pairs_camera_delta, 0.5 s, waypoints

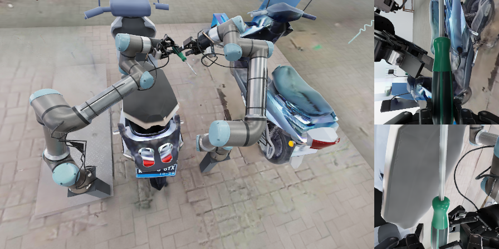R -18 -404 912, -83 15 54, -55 -2 -84, 57. L -67 -435 944, 77 -18 61, -42 58 70, 33. Camera 1728, 13 -49 -86

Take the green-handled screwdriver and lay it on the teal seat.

R: position x=-24 y=+4 z=+17 rotation rx=+0.0 ry=+0.1 rz=+0.0 grip=-5 | L: position x=+0 y=+0 z=+0 grip=-33
